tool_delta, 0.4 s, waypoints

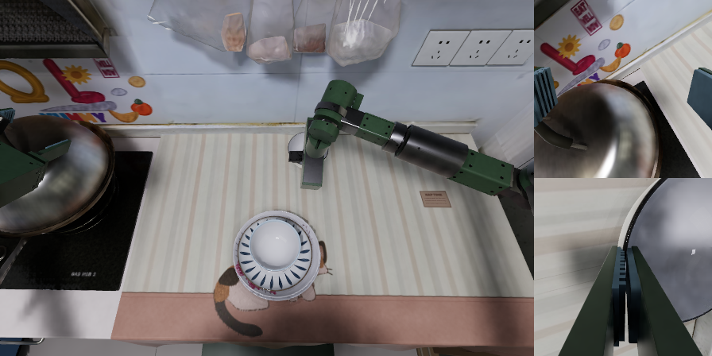R 103 649 403, 4 94 34, 11 -34 93, 2. L -375 346 279, 4 61 79, 84 41 -36, 86. Camera 718, -1 87 49, 100 1 0

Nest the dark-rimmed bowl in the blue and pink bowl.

R507471427500507480498 L500500500
